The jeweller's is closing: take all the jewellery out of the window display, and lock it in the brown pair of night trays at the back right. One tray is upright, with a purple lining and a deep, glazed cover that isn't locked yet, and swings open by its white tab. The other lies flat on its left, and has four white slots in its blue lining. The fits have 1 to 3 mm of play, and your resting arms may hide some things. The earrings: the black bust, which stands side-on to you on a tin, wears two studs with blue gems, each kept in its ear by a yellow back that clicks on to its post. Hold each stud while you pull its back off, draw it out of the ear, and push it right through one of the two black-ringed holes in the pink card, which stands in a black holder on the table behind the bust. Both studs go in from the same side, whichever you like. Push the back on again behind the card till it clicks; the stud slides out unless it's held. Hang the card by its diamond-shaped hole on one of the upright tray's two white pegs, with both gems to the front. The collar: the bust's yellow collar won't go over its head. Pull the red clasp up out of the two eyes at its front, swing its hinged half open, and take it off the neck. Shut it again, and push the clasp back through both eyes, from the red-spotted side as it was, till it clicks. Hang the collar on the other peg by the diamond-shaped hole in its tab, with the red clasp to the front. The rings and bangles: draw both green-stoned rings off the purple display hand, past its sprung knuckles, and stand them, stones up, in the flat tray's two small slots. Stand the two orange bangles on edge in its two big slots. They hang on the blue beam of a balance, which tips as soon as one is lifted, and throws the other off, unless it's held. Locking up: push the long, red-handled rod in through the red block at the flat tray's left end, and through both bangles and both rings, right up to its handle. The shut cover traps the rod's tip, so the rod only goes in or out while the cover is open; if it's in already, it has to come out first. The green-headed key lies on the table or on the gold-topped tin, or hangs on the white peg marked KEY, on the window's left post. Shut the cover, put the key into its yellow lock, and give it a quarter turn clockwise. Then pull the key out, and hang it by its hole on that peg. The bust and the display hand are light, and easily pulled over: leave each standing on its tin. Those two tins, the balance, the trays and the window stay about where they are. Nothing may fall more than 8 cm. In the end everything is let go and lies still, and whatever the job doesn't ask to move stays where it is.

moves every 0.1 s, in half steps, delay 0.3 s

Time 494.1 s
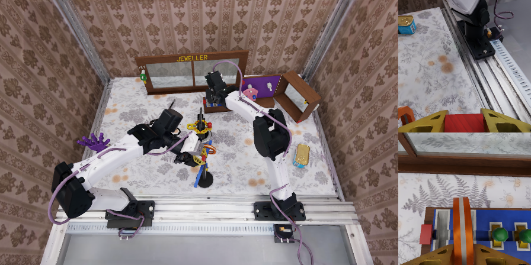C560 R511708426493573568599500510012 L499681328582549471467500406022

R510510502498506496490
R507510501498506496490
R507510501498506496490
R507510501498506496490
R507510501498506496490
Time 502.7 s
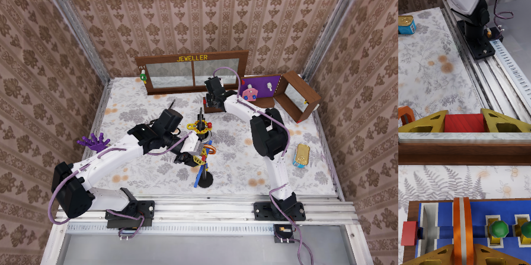C560 R513715426497573568600498506012 L499681328582549471467500406022

R500526500
R500528500
R500530500
R500534500
R500534500
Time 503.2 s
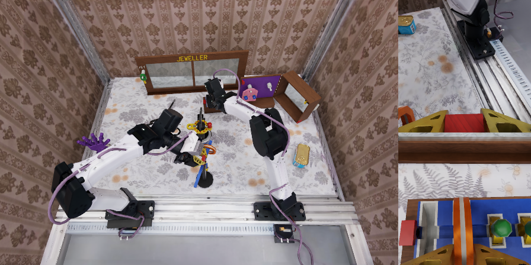C560 R513716425497573568600499506012 L499681328582549471467500406022

R500532500
R500534500494500496490
R502532499494500496490
R502532499494500496490
R500532500494500496490
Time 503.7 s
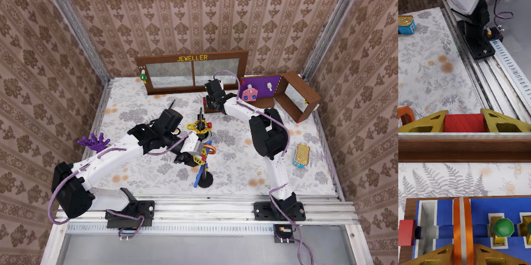C560 R513717425497573569600499506012 L499681328582549471467500406022

R502532499494500496490
R502532499494500496490
R502532499494500496490
R502532499494500496490
R502532499494500496490
R500530500494500496490
R502524499
R502514499
R503510496
R503510496
R503510496
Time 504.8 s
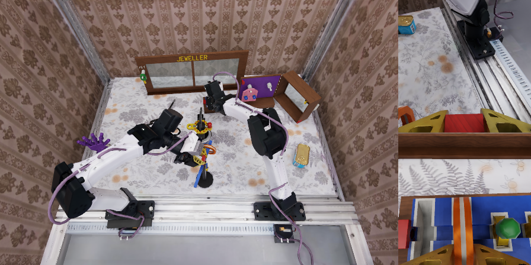C560 R513720426497573568600499506012 L499681328582549471467500406022

R503510496
R503510496
R503510496
R503510496
R503508496
R503508496
R503508496
R503508496
R503508496
R503508496
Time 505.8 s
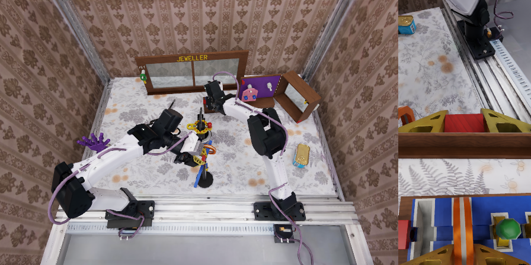C560 R513720426497573568600498506012 L499681328582549471467500406022

R502508495
R502508495497498499514
R500508496497498499508
R500508496497498499506
R497496499
R497484504506498504500
R495480504506498504500
R495482504506498504500
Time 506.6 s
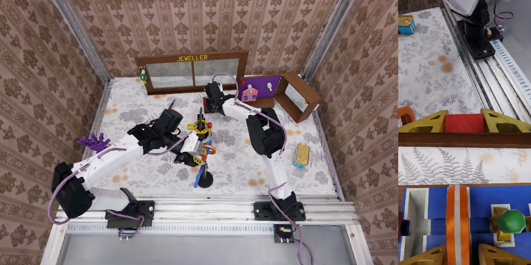C560 R513724425499576565600496506020 L499681328582549471467500406022

R495482503506498504500
R495482504506498504500
R495482504506498504500
R495482504506498504500
R495482504506498504500
R495482504506498504500
R495482504506498504500
R495482504506498504500
R495482503
R496484502
R498484501
R498484501
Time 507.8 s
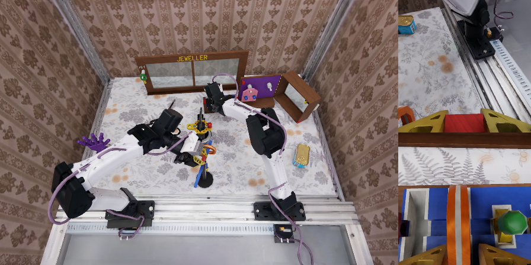C560 R513724425499575566600497506020 L499681328582549471467500406022

R498474496502500504516
R498464492501500502516
R498440483501500502508
R501416475
R520394459503492505500
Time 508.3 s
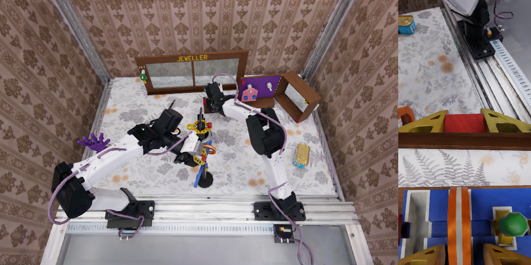C560 R513724425498575566600497506031 L499681328582549471467500406022

R536384447502482508500
R549392418501466511500
R553404403501456511500
R538422397500450509500
R512428403503448512500
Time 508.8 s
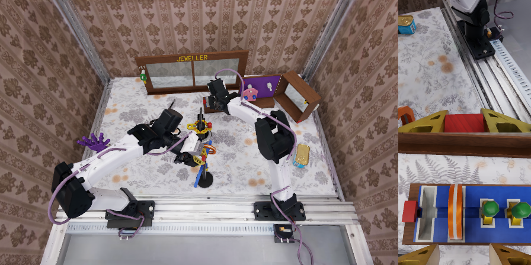C560 R516711419493574567599499511035 L499681328582549471467500406022

R494434398503444512500
R492442388503442512500
R493446381505442511500
R493448377506442513500
R489458374506442513500
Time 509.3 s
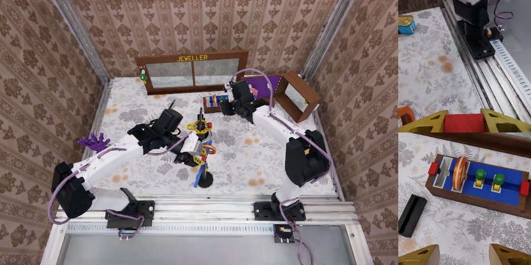C560 R525696400472572564593503537035 L499681328582549471467500406022

R488464372509442513500
R487474370509442513500
R485478369509442513500
R479482375509444513500
R473486377509446513500
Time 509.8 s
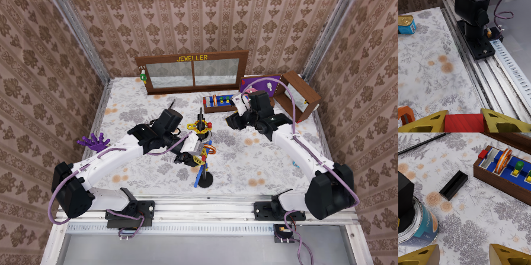C560 R526687377448565556576505565035 L499681328582549471467500406022

R455492368512444514500
R441496357514440515500
R438498379512448514500
R450494411509460513500
R469490455505478511500
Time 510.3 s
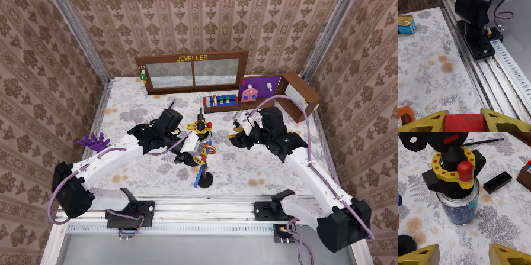C560 R523685355429556542552502585035 L499681328582549471467500406022

R480486478504488509500
R488482490504492509500
R489482492504494507500
R489484492502494508500
R491484491501494506500
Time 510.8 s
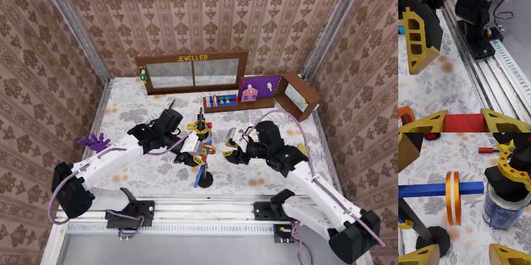C560 R516687341420552530536500593035 L499681328582549471467500406022

R491484491501494506500
R491484491501494506500
R491484491501494506500
R491484491501494506500
R491486491501494506500
R491484491501494506500
R492486493501494506500
R492486493501494506500
R492486493501496506500
R493486495503496505500
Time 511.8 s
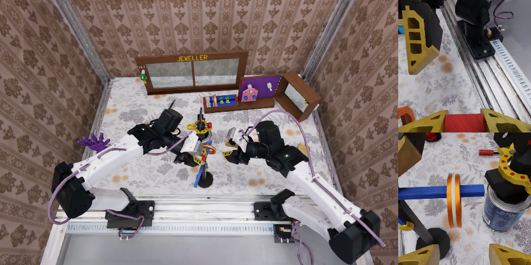C560 R516687341420551530535500594035 L499681328582549471467500406022

R493486495503496505500
R493488495503496505500
R495488494502496504500
R495488494
R495488494
R495488494
R495490494
R495488494
R495488494
R495490494
R495488494
R495488494
R495488494
R495488494
R495488494
R495488494
R496490495
R496490497
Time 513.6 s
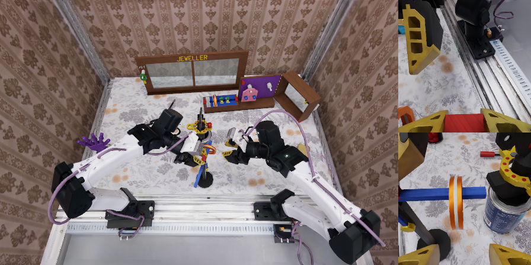C560 R515686341419551530534500594035 L499681328582549471467500406022

R497492499
R498492501
R492496502
R486498503500498504500
R482500504
R481506507
R480512510
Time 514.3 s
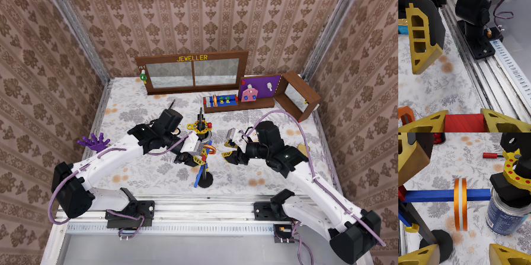C560 R515686340418550528533500594035 L499681328582549471467500406022

R483518511
R486520513497506499500
R494518514497508499500
R499514516497508499500
R503512514497508499500
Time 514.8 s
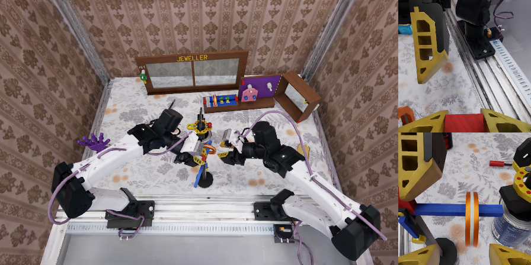C560 R511685339416548526529499596035 L499681328582549471467500406022

R503514514496508497500
R504516513496508497500
R504516513496508497500
R503516512496508497500
R503516512496508497500
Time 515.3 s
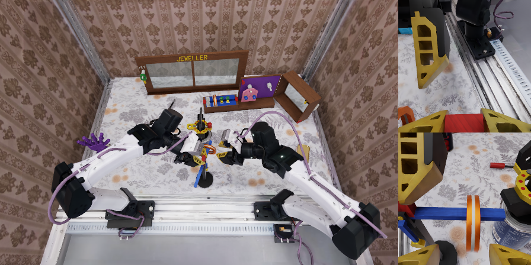C560 R510685340415547526529499596035 L499681328582549471467500406022

R503514512496508497500
R503514512496508497500
R503514512496508497500
R503514512496508497500
R503514512496508497500
R503514512496508497500
R503514512498508496500
R502510508498506496500
R503504505
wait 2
R497502504
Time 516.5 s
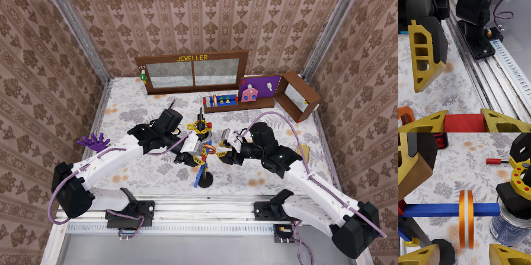C560 R510687341417548528532500595035 L499681328582549471467500406022

R495504503
R489506505
R485508505
R486508507
R486508507
R486506507
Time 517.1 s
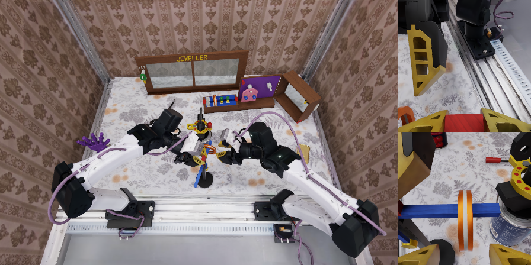C560 R509688341417549528532500595035 L499681328582549471467500406022

R486506507
R487506506
R490504507
R494502505
R497500504
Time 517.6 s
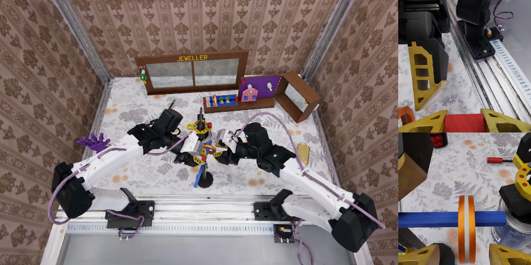C560 R506689342417549528532501595035 L499681328582549471467500406022

hold
hold
hold
hold
hold
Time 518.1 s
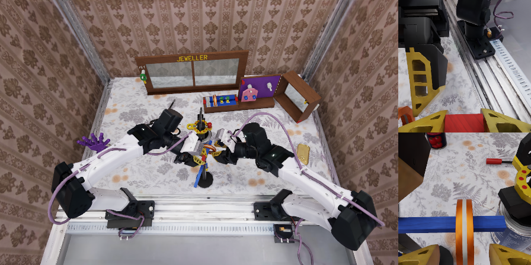C560 R506690343417549528533500595035 L499681328582549471467500406022

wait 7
R500500500500500500464
R500500500500500500464
R500500500500500500487
R500500500500500500489
R500500500501500502489
R500500500500500500489
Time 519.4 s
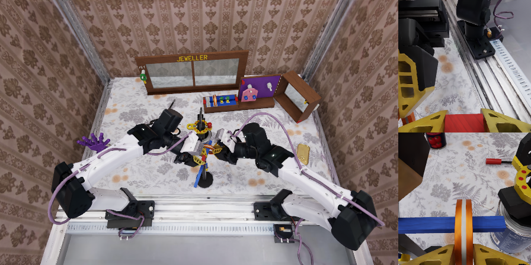C560 R506690343417549529533500595012 L499681328582549471467500406022

hold
hold
hold
hold
R502496504 L498500501500500500521
